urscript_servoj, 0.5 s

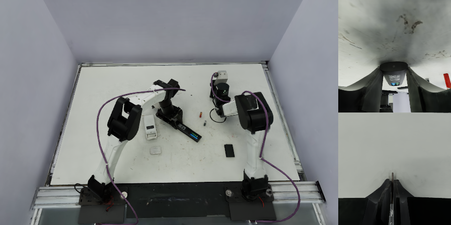R joints 9 130 64 48 10 2, 564 -232 18, 96 1 -29, 1 -100 0, 2. L joints -34 138 112 -64 14 -85, 339 -16 13, -14 -20 -97, 77 -64 3, 40. Camera -170 19 950, 52 0 -85, -2 -100 -2
servoj([0.1617, 2.2680, 1.1255, 0.8350, 0.1694, 0.0385]) # right
rq_move(249) # right
servoj([-0.6004, 2.4103, 1.9571, -1.1158, 0.2501, -1.4831]) # left
rq_move(142) # left

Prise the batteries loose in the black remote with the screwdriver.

servoj([0.1642, 1.9508, 1.0837, 0.4472, -0.0045, -0.2097]) # right
rq_move(255) # right
servoj([-0.6000, 2.4215, 1.9437, -1.1122, 0.2267, -1.5095]) # left
rq_move(186) # left
